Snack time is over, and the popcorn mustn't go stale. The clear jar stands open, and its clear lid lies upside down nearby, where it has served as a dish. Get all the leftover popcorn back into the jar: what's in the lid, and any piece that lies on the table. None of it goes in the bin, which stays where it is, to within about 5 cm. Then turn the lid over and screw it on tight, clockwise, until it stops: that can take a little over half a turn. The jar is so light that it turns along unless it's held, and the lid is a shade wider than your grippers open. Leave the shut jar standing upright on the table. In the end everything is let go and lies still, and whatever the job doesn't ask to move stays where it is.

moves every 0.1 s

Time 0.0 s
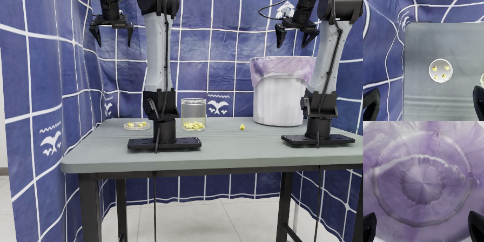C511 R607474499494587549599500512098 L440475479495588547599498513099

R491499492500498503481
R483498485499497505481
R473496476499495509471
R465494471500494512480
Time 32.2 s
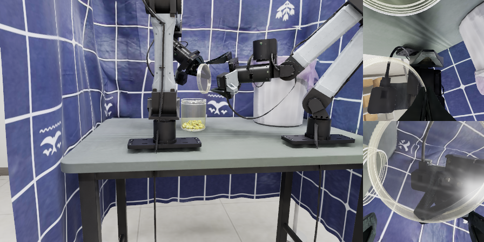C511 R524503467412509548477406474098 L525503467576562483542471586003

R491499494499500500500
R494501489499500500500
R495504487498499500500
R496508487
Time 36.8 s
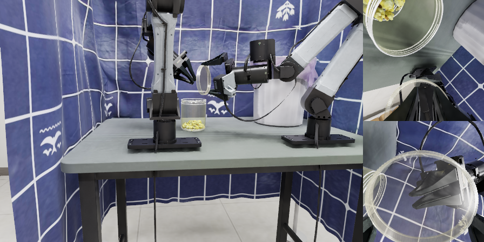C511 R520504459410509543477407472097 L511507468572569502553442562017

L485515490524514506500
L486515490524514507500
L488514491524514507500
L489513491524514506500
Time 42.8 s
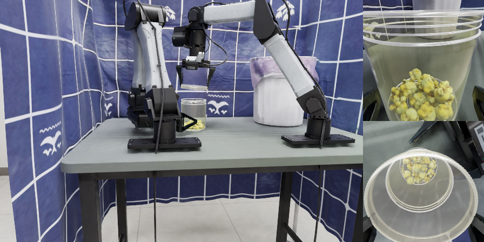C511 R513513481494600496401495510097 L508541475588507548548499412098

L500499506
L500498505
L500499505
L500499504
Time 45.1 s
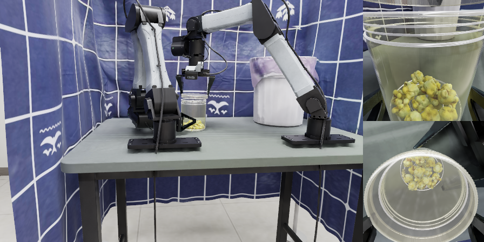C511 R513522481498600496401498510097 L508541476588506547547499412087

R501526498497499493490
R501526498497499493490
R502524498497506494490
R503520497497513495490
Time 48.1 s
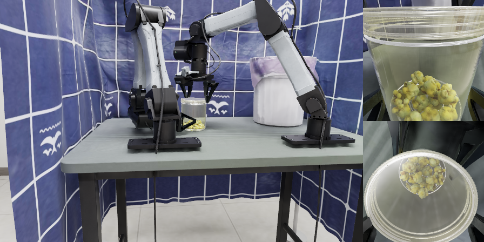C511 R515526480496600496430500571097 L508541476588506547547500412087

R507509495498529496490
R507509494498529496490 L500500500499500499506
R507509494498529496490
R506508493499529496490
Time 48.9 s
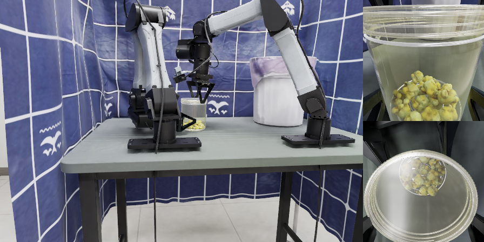C511 R516526478494600498479501598097 L508541476588506547547500412087

R500499494500528500490
R500499494500528499490
R500499494500529499490
R499499494500529499490
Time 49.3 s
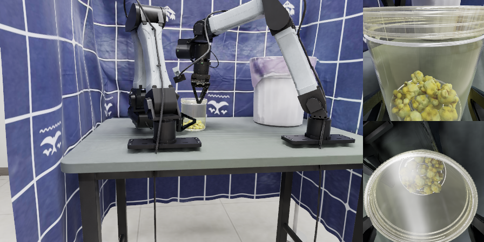C511 R516526477494600499507501600097 L508541476588506547547500412087

R499499494500529500490
R499499494500529500490
R499499494500529500490
R499499494500529500490
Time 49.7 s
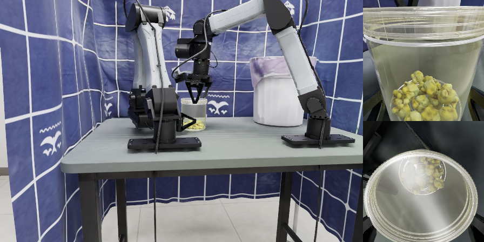C511 R516526476494600501535501594097 L508541476588506547547500412087

R499499494500529500490
R499499494500529499490
R498499494500529499490
R497499495500529500490
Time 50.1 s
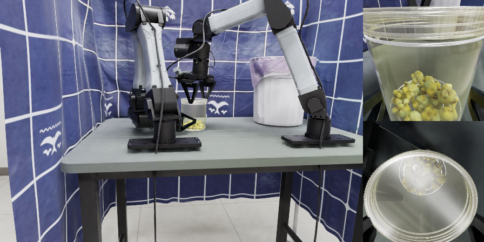C511 R516526475494600502560501580097 L508541476588506547547500412087

R497499495500529500490
R497499495500529500490
R496499495500530499490
R496499496500530499490
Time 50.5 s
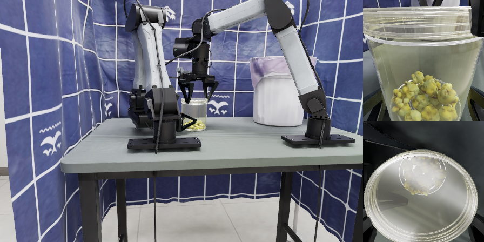C511 R515526475495600504577501564097 L508541476588506546546500411087

R494499496500530500490
R492499495500528500490
R489499495500526501490
R488499496500518501490
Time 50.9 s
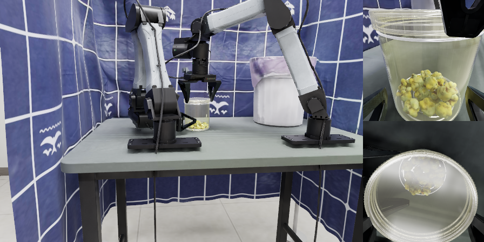C511 R517526474499600505593499536097 L508541476589505546546499411083

R487499497500511502490
R487499497500505502490
R488499497
R488500497
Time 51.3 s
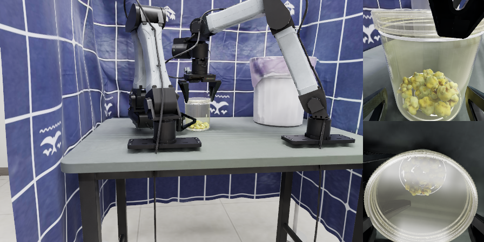C511 R517526474500600506596498529097 L508541476589505546546498411083

R488500497
R489500497
R491500498
R492500498499499503490
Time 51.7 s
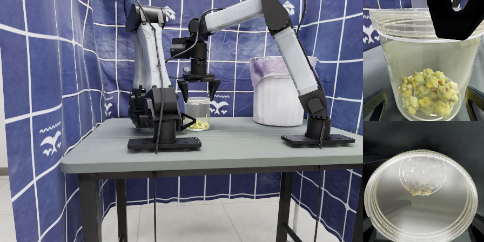C511 R517525474502600507596497529097 L508541476588505546546499411083

R492500498499499503490
R492500498499499503490
R492500498499499503490
R492500498499499503490
R492500498499499503490
R492500498499499503490
R492500498499499503490
R492500497499499503490
R492500498499499503490
R496500499499498501514 L500501500500500501508
R500500500500496500500
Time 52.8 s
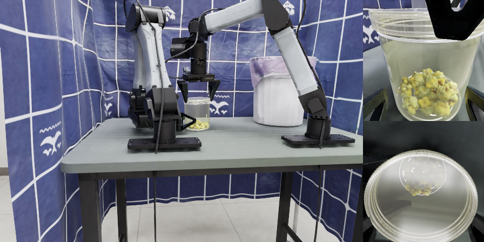C511 R516526474502600507596496529097 L508541476588505546546499411082

R500500500500496500500
R500498499500496500500
R502488495500496501500
R504479493501497501500 L501498499
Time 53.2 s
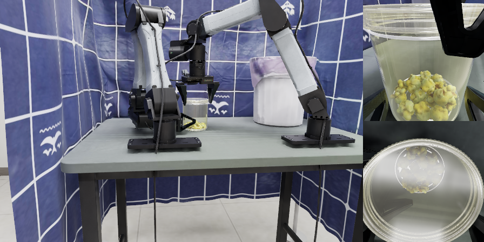C511 R516527473503600505595496530098 L508542476588507546547499412081

R504464493501497502500 L501498499501500499518
R503449496502498503500 L500498499501500499518
R499448502504499506500 L501498498500500499509
R499455503504499506500 L501498498
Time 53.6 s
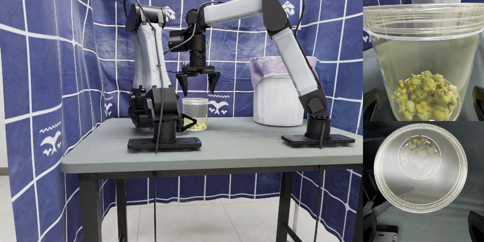C511 R516518470504600503595495532098 L508541476588507547547500412098

R502468503503499504500 L495496499498497502500
R502476504503499504500 L489493499497494505500
R502483504503499503500 L484490497496493509500
R504485503503499503500 L482491496497493512500
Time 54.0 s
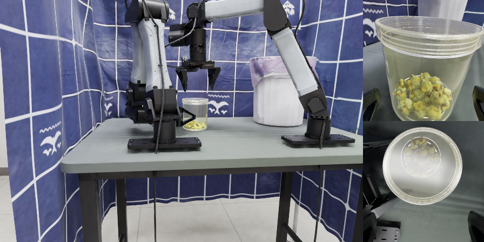C511 R516515470503600504595496532098 L506538474586511551552490415098

R504485504502499503500 L485496501504496514500
R504486504502499502500 L487497501506498515500
R504486504502499503500 L491496496501499511500
R502487504503499503500 L490494496501499511500
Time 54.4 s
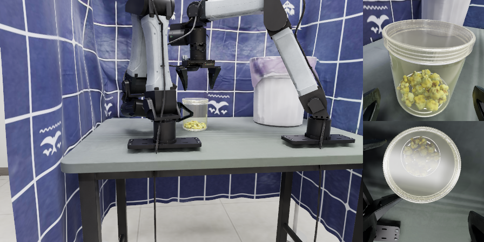C511 R516514470503600504595496532098 L503535472583519553555493417098

R503489504502500503500 L490496499503500511500
R503491503 L492497499503500510500
R502495503 L493498498502500508500
R501499502 L494497498502500507500
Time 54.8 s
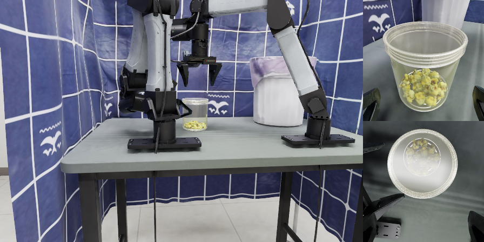C511 R516511470500600505595498533098 L502533471581523554556496417098

R501502502 L494497498501500506500
R501502502 L494496499501501506500
R501502502 L494498500502501506500
R501502501 L494500502503501506500
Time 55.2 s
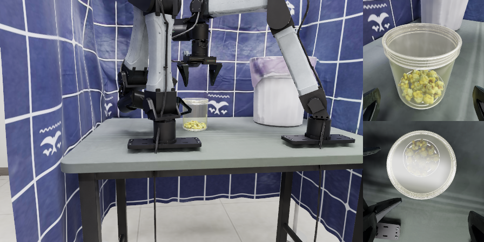C511 R516511470500600506595498532098 L502531470581526553556496417098

R501502500 L495501502503500504500
L495501502502500503500
L496501502501500503500
L496501503
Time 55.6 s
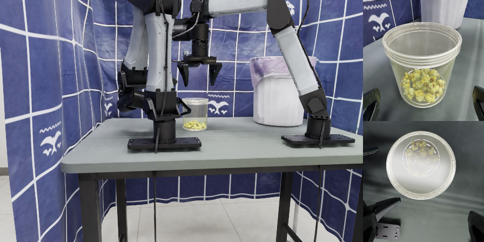C511 R517511470500600506595498532098 L501531470580526553556499417098

L497501502
L498501502
hold
hold
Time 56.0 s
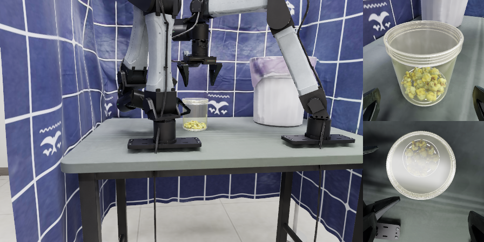C511 R517511470500600506595498532098 L501532470580527553555499417098

hold
hold
hold
hold
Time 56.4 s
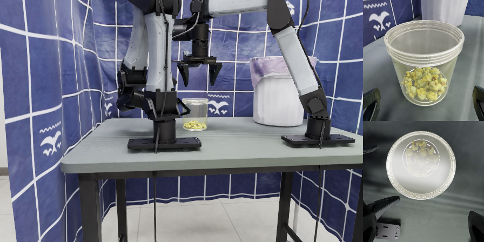C511 R517511470500600506595498532098 L501532470580528553555500417098

hold
hold
hold
hold
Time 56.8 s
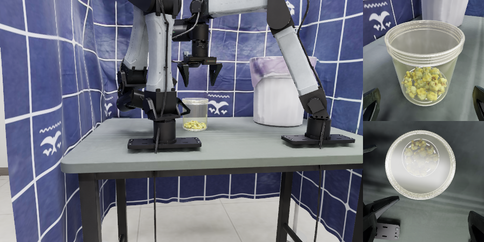C511 R517511470501600506595498532098 L501532470580528553556499417098

hold
hold
hold
hold
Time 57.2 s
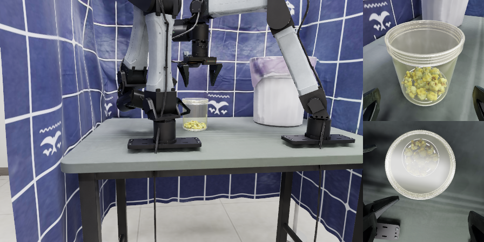C511 R517511470501600506595498532098 L500532470580528553556499417098

hold
hold
hold
hold
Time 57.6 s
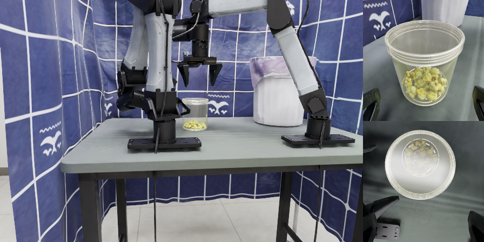C511 R517511470501600506595498532098 L500532470580528553556499417098

done
